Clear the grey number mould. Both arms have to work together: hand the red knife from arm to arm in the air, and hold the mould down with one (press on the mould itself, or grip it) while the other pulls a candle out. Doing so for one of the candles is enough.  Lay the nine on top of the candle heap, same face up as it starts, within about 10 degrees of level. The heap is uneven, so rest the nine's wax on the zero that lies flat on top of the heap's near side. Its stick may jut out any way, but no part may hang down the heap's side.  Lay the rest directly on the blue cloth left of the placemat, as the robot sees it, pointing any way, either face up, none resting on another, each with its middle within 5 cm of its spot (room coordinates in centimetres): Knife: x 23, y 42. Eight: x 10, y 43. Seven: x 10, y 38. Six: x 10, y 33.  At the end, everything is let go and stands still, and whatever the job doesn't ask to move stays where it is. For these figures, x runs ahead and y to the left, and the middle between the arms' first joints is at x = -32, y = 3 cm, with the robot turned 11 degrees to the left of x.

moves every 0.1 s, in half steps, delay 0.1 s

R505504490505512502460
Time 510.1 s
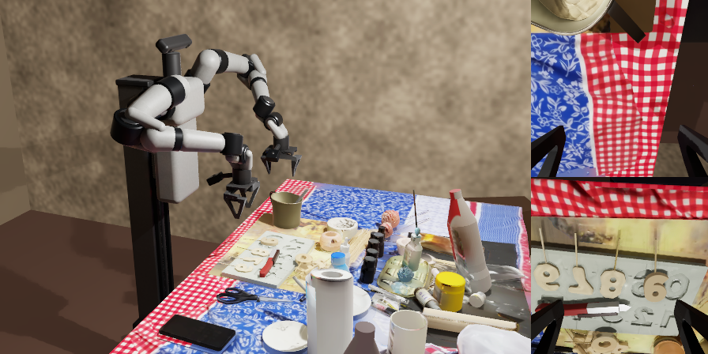C520 R483674647501600498533502594089e410596612 L515674733501600500406501534089e483588803

R511506479510526505460 L503496501
R520512461517544506470 L503496501
R525512452522554509490
R526516444523560511500
R527518445523560511500
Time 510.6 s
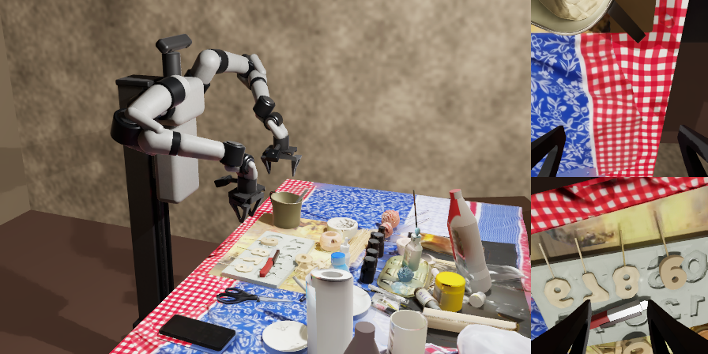C520 R486677639496599512562493578044e410597612 L515674733501600500406501534089e483588803

R528516447525560510500
R529516451527560509500
R529518451525560510500
R531518450526560512500
R529518451526560512500
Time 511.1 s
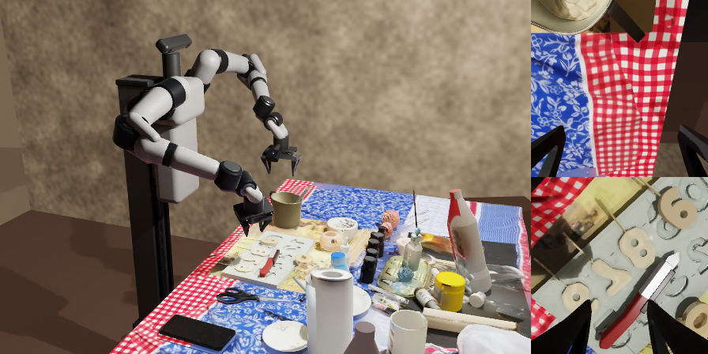C520 R492681624499594535594488532044e411600611 L515674733501600500406501534089e483588803

R528518449526560512500
R524518451526558512500
R525518452526556512500
R521514465521544510500
R518510474515534507500
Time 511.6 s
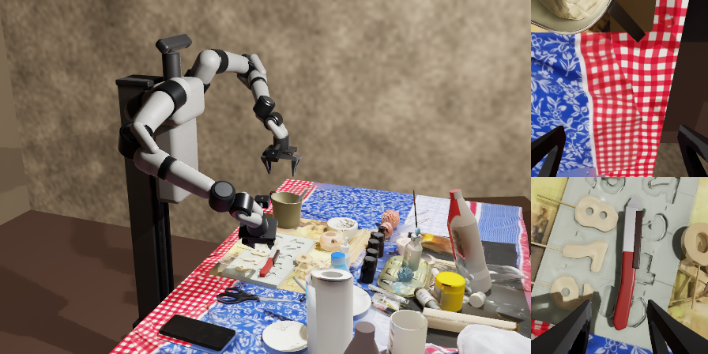C520 R499685610514585551598496479044e414606612 L515674733501600501406501534089e483588803

R511504490510518503500
R506500498504506501500
R503498503
R503498503
hold
R503498503
R505520509
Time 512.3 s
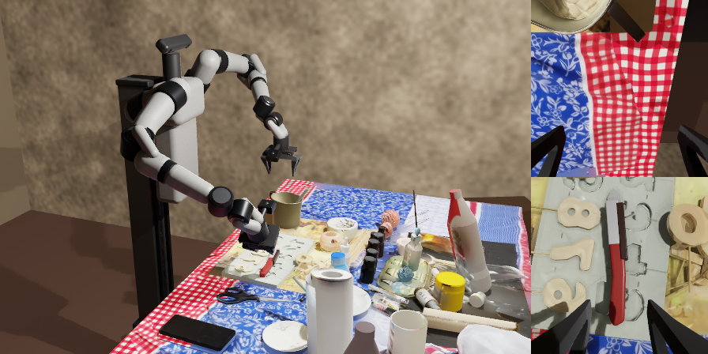C520 R500686608518582554595500468044e415609612 L515674733501600501406501534089e483588803

R506542517
R503566525
R503574526500498500500
R502562516
R503546509
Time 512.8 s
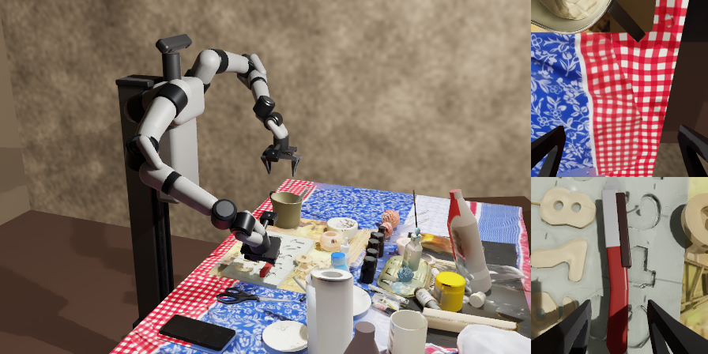C520 R501699612518582554595501468044e417615614 L515674733501600501406501534089e483588803

R504520499499500498460
R504504499497500499460
R504498499497498499469
R502498499497498499480
R500500500500498500480
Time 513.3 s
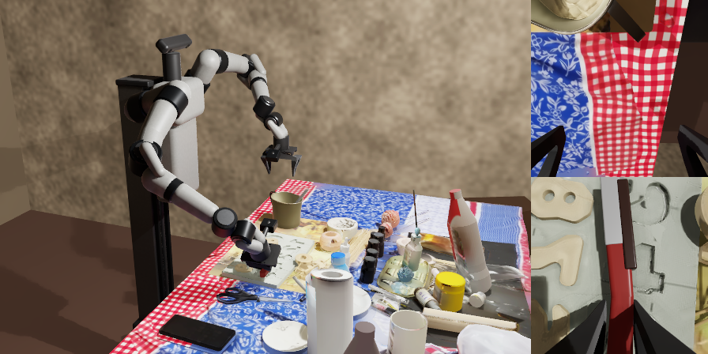C520 R501703612518582555595500468020e418619615 L515674733501600501406501534089e484588803

R500500500500500500480
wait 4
R493474494 L498492477492496501462
R490448491 L494482453486494503462
R490416497498498501490 L492470426476492505477
R494396507497496499490 L480466405470490507500e525516480
R506396545499490498490 L480464399469488507500e529518474
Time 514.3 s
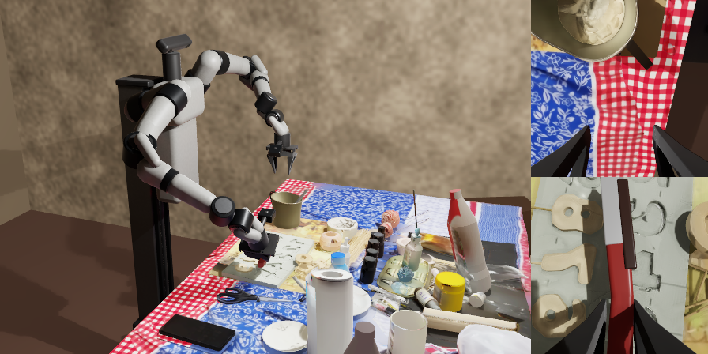C520 R500692613517582555595500470020e415612613 L515669723499599488404503528050e486590801

R512410568498488501490 L484460397469490507500
R518420589500486500490 L500456400467488503500
R520422595502486499490 L483466402469488507500
R519422591500488500490 L474470401470488511500e529546464
R517424587500488500490 L475464396467490510500e527542458
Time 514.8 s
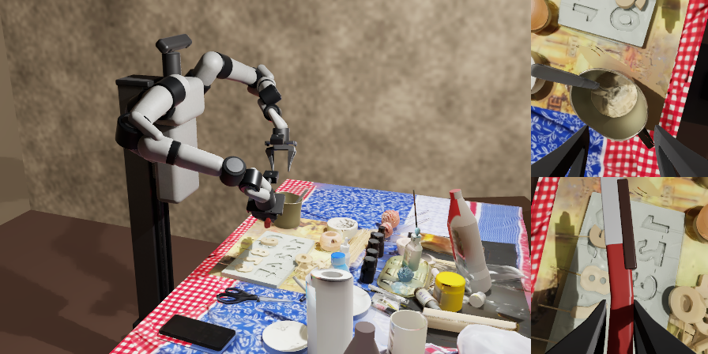C520 R504671633511582556598500480020e413599612 L512659698497592461401503515051e493599795

R514436574502488499490 L493456398468488505500
R512450557500490500490 L493454398467488503500
R506476534 L482472417473490508500
R502490516 L485482437479492508500e511526466
L497490467489496504500e506502483
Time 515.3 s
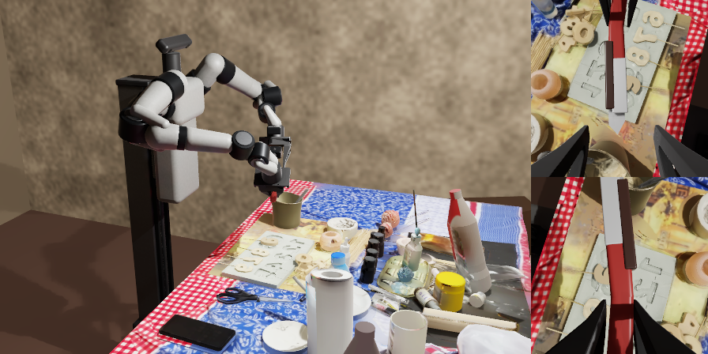C520 R507659647508583556599499488020e414595612 L508649675498578438400501505051e498611785

L502494487
L501498497
hold
hold
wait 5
L501516485
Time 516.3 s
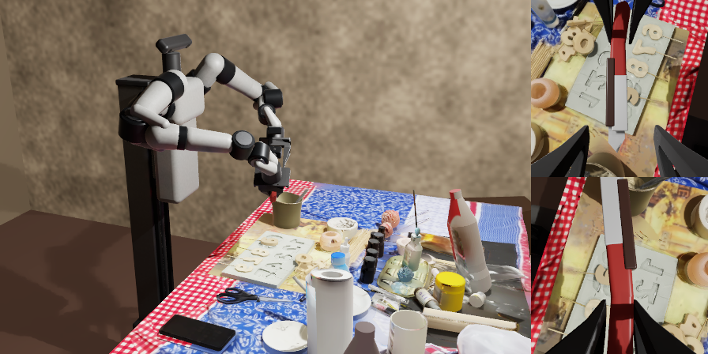C520 R506659647507582556599499488020e414595612 L508649673497577436400500504051e499612783

L502534471
L498544465
L496538461499498503500
L495524476499498503460
L495510491500500500460e502498493
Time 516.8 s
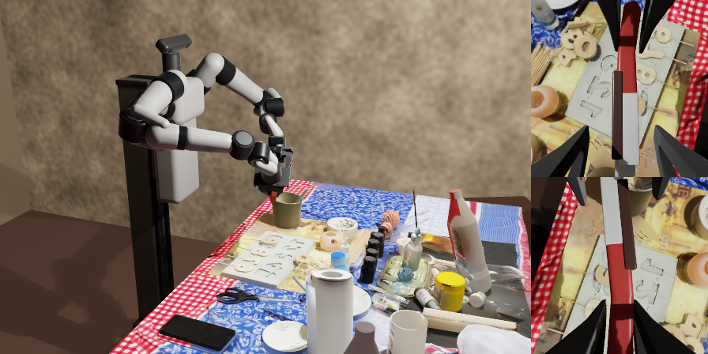C520 R507659647507582556599499488020e414595612 L509656666498577436400500503044e500616777

L497502499500500500463e503490501
L501502502500500500483
L503500501500498500485
L503500501500498500485
L503502501500500500485
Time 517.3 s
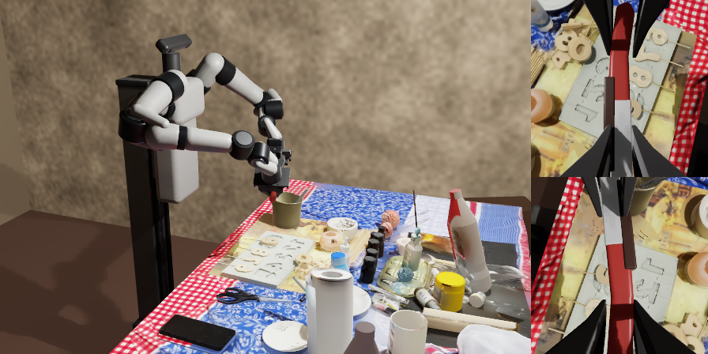C520 R506659647507583556599500488020e414595612 L508657665497576436400499504015e500617776

hold
hold
hold
hold
R500500500502500499534
R500500500500500500534
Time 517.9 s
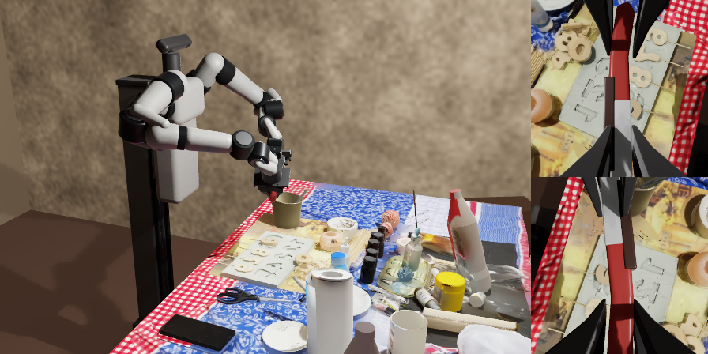C520 R506659647507582556599500488022e414595612 L508657665497576436400499504015e500617776

R500500500500500500529
R500502500500500500509 L493496498
L493496498
L495498498
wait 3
R498478484 L507492525
R495458470 L515484548
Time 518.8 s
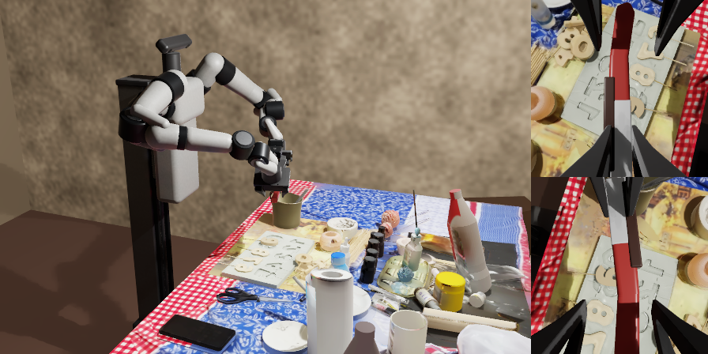C520 R506659647507582557599500488052e414595612 L509657666497577436400499503015e499615778

R494470472486480490500 L535480585502496499490
R496490482474460482500 L550476607501492497490
R492516501472452482500 L568490622502486499490
R494526513472452482500 L581506624503482501490e446414584
R494534517472450482500 L592522618503480501490e452428560
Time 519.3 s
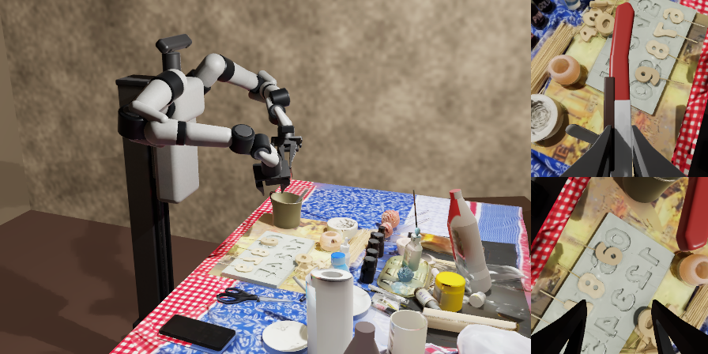C520 R505656643503590543598489515052e414593612 L520651687502575434400501498015e492603796

R492536520472450482500 L600534615505480502490
R493540522472452482500 L613538604504480499490
R494542524474452482500 L609546594503480501490
R493548528474450482500 L603562588501480504490
R493550526474450482500 L605562579501480502490
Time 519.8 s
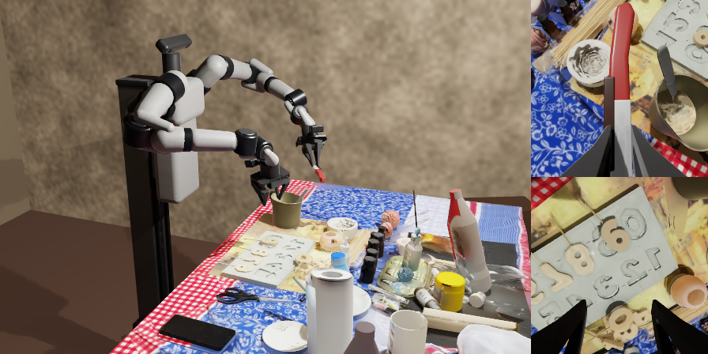C520 R504666646505598519579484559052e417599612 L546659713512576437402501482015e486595804

R494554530474450482500 L605570570501480502490
R496558529474452482500 L598578558499482503490
R496560536475452484500 L593586549497482503490
R497562537477452483500 L593594549499480503490
R498552535482460485500 L582604538499484503490
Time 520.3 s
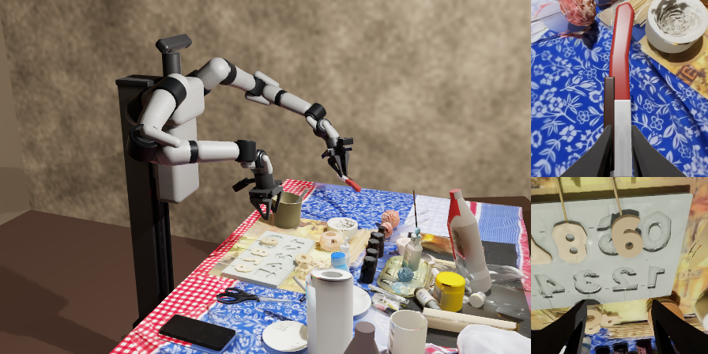C520 R504680651518598497544494590052e419609613 L574677732524577441407502464015e490607799

R494546530486468490500 L572612527497486503490
R496524518492482495500 L544606509497492503490
R496508512 L523596498
R498500505 L505570490
R498500505 L498548490
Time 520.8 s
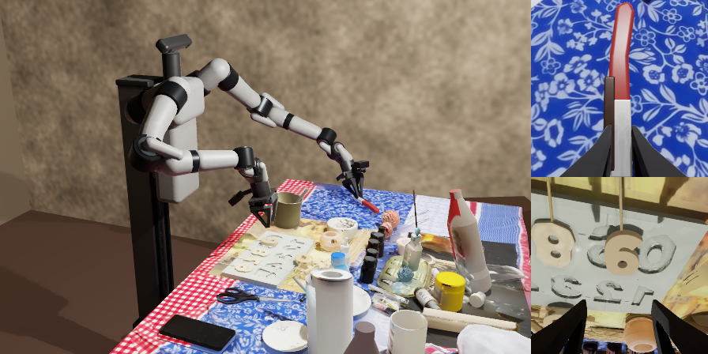C520 R504687655525597492527501596052e420616615 L589701739529577444410502456015e495623785

R499498504e504488499 L497522491
Re504488499 L494516502
R503498497 L496508501
R505498492 L494508502
R501502496 L494510502
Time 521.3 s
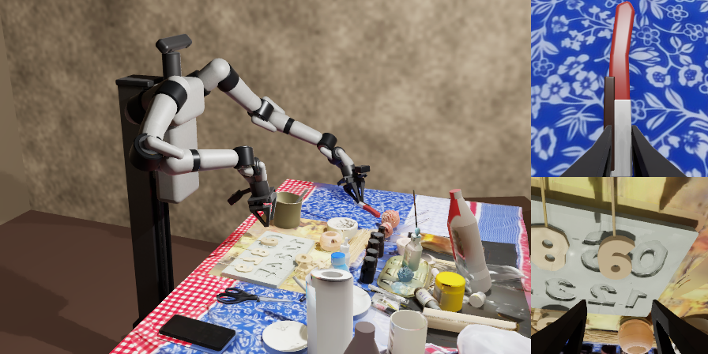C520 R503687657524597494525500597052e420615615 L590704738529576442410502457015e496626782

L496508501
L496506501
L496508501
L498504501
L498506501
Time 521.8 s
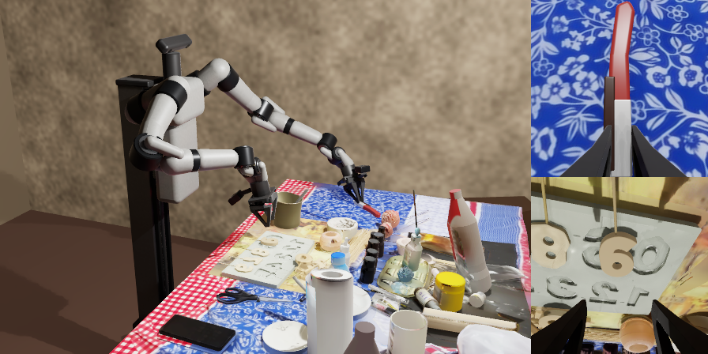C520 R503687656525597493526500597052e420615615 L590704738529576442410502456015e496626782

L496504501
L497504503
L497504503
L496504501
R504522499 L496500501
R508544497 L498496501
R506566500 L496498499
R503576508
R498564507 L497500499501500502527
R496546508 L499500498501500502527
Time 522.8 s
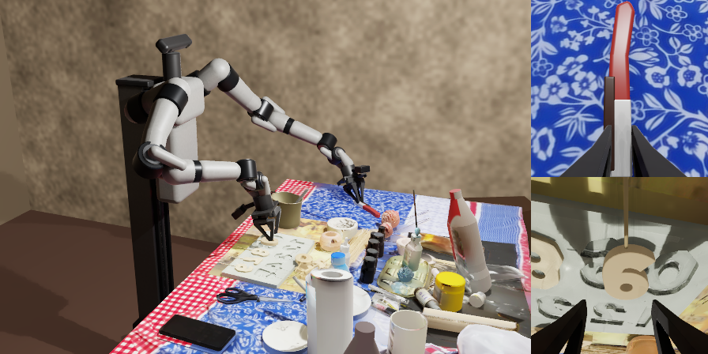C520 R506699654526596492527501596052e422622617 L589704738529576442410501456017e496626782

R496522506503498501460 L499498498500500500523
R495510504503498501460 L504492499497500499505
R495504504501498502461 L503494497
R495502504501500502463 L504496499
R496502501501500502463
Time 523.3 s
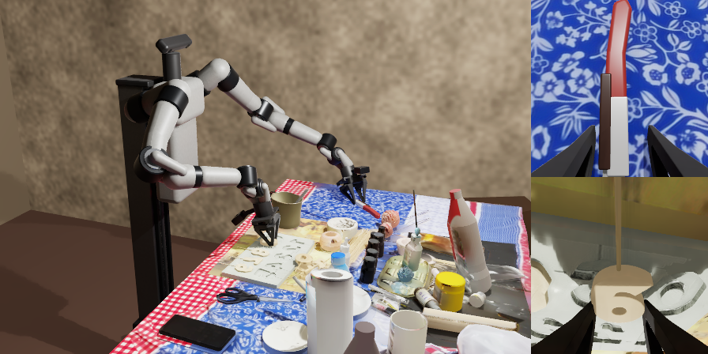C520 R506703654526596493526500596037e422625618 L589704738528577443410500456041e496626782

R497502503501500502463
R496504501
R496504501
R496504501
R496502501
hold
R502476493 L499478509
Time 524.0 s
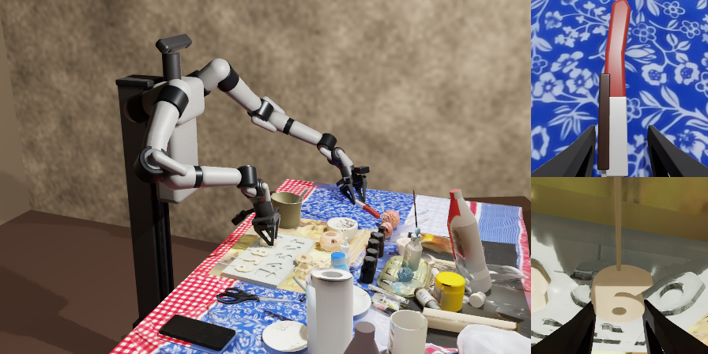C520 R506703654526596493526500596037e422625618 L588704737528577442410500457041e496625783

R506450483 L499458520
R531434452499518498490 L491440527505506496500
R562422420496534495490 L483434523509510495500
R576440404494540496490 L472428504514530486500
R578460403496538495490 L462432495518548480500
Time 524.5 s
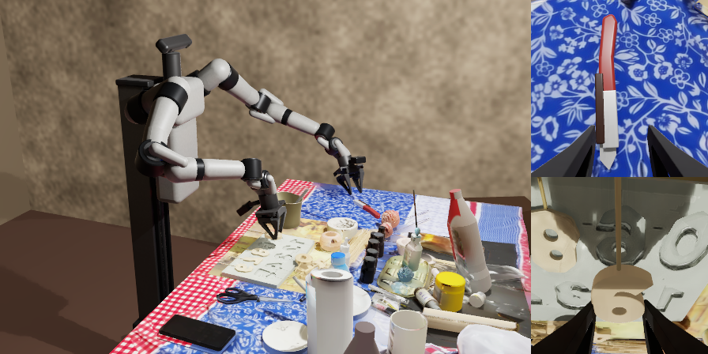C520 R511693645521597491540500591031e424620617 L584694740525577442407502464041e493619791

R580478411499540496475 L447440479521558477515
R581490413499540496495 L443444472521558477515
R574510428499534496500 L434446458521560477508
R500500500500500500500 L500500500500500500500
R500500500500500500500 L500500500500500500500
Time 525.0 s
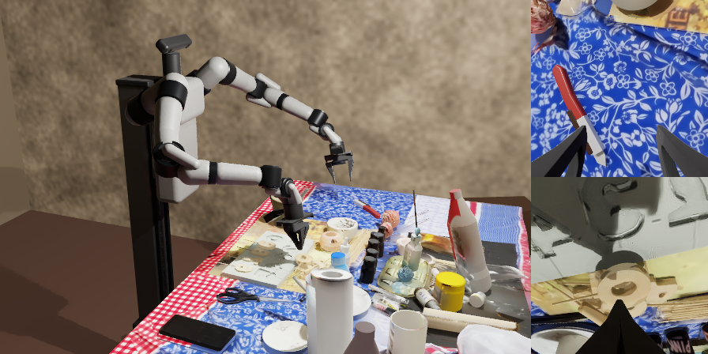C520 R526693624517597483566501575000e433622620 L572680732512583445403521509055e490607799

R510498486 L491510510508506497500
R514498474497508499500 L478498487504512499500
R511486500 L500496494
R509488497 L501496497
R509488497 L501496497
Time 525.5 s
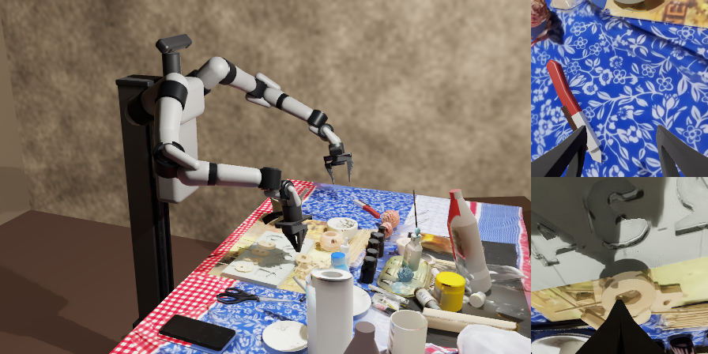C520 R524695623515597484567502574000e433621619 L571683734512584448402520510055e490607799

R494480517498496494540 L501494497
R475474537498492494540 L501496497
R445478559497486499537 L501496497
R422490567498484501517
R416498578500482500505
R419500575499484498500
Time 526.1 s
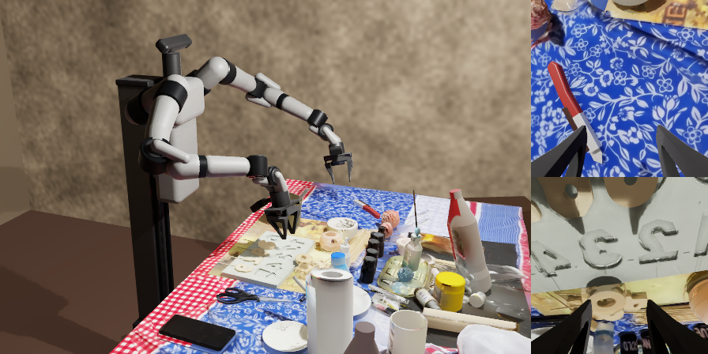C520 R515688638522596485558500582044e424618616 L571682734512584447403520510055e490607799

R433504561497488499500
R448508549497490499500
R474506522
R487504505
R499500496
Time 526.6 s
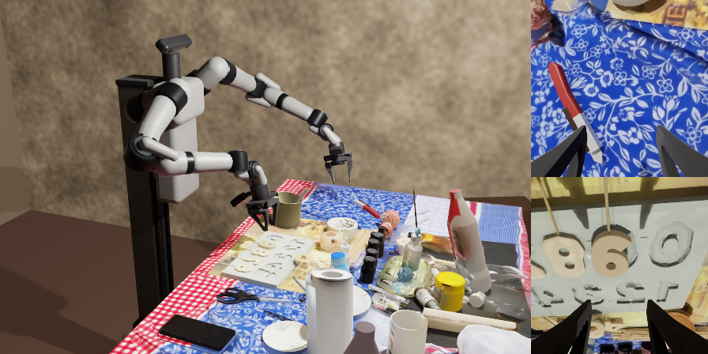C520 R503689651524596487550499587044e416615614 L571682734512584447403520510055e490606799

R499500496
hold
hold
hold
hold
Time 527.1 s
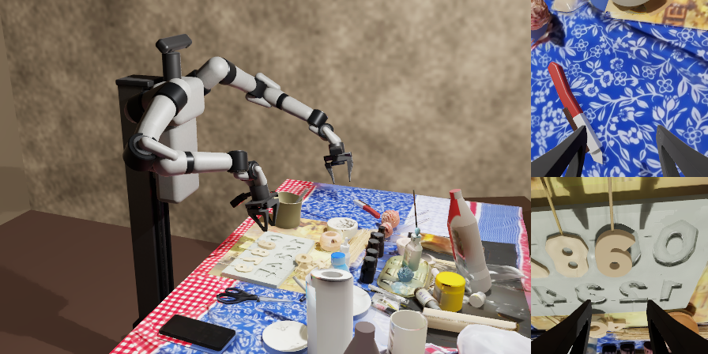C520 R503689650524596486550500586044e416615614 L571682734512584447403520510055e490606799

hold
R499520498503498501500
R501540496
R500556494501498504500
R500560500504496505500
R501548502503496503500
R501534502
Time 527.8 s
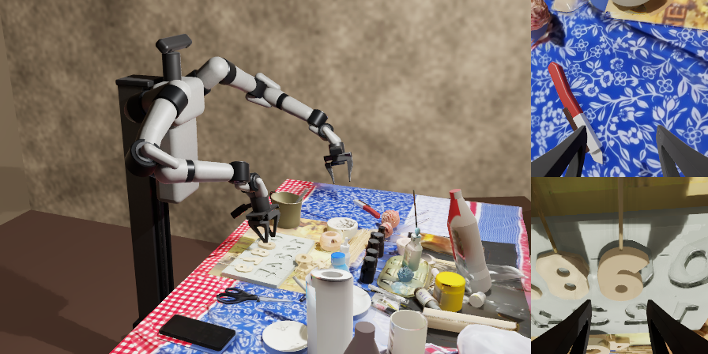C520 R503699648523596487549500587044e417620616 L571682734512584447403520510055e490606799

R499524504
R499522503
R497516503
R498508505
R497504503
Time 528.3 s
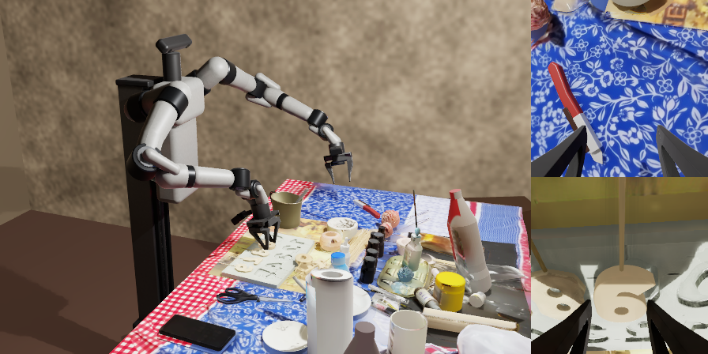C520 R503703648523596487549500587044e417623617 L571682734512584447403520510055e490606799

R499504503
R499504503
R499504503
hold
hold
R498502501501500502460
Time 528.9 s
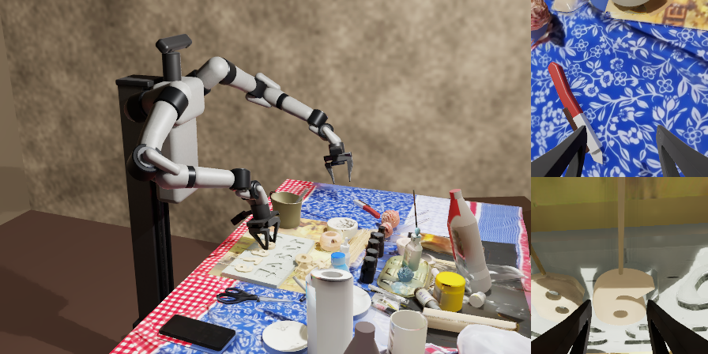C520 R503703648523596487549500587044e418623617 L571682734512584447403520510055e490606799

R498502501500500500460
R500500500500500500463
R500500500500500500463
R500500500500500500463
R500500500
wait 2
R504476494 L491486493504512494500
R508452486 L480472486507524491500
R532434460500510500490 L464460473513544484500
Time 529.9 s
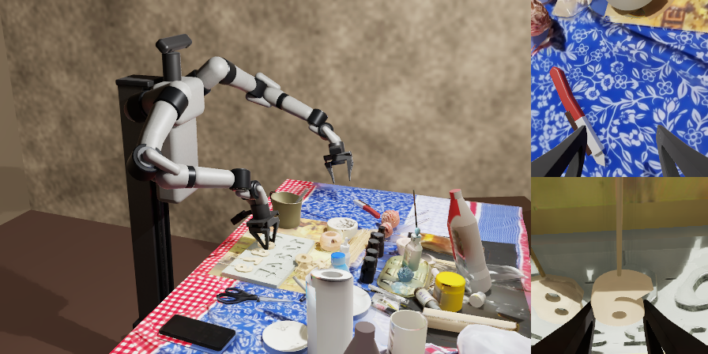C520 R503703649522597489548499587037e418623617 L570680732511584447404522515055e490606799

R560424431497518497490 L454468474520554480500
R578440416495522498490 L436468459524562478500
R583458423497520499490 L426466448523564477500
R586480428499522498490 L415464437523566477500
R589492429499522498490 L408466434523564477500
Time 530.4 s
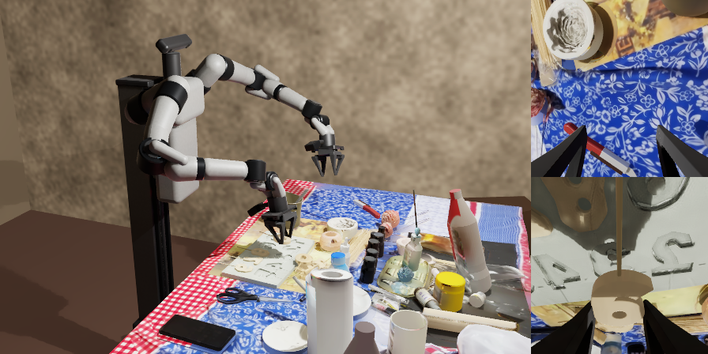C520 R517692632519597485562500579037e425619617 L555670720503591459430531564055e490599799

R573516443499518498490 L402470425523564477500
R560532459497512497490 L400472419521564477500
R534532483 L400478413521566477500
R518524498 L398484407521568477500
R511506500 L408492410521564477500
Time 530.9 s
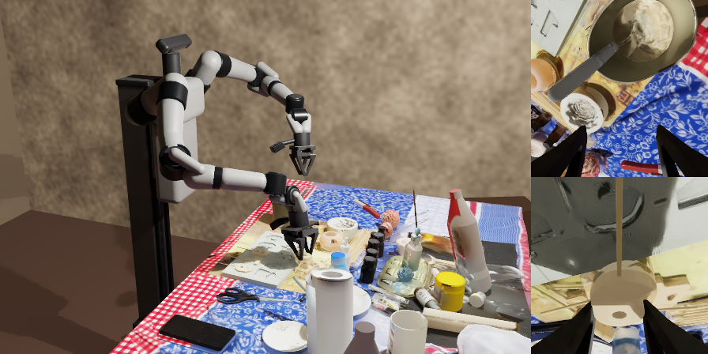C520 R530699621517597482571501571037e437625622 L530664702504597477484523596055e493596794

R507498495 L415498412520560478500
R501498496500500500517 L436500430515548484500
R501498496500500500517 L452502445510538488500
R501498496500500500516 L480502473505520492500
R501496496500502500505 L499506496503504497500
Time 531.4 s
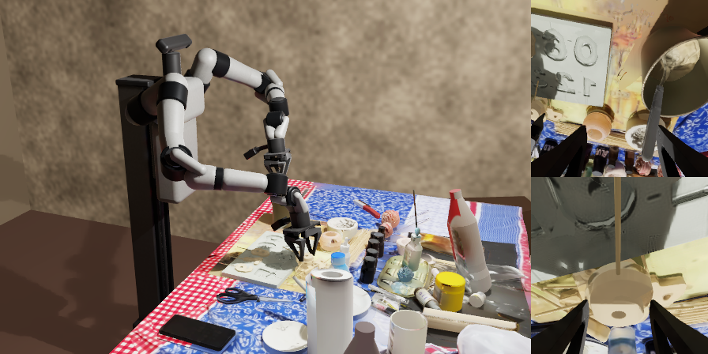C520 R531699621518597482570500571050e438625623 L512662683511598486529510595055e500600780

R503496497 L509506507
R503496497 L507506508
R501496497 L507506508
L507506506
L504506505
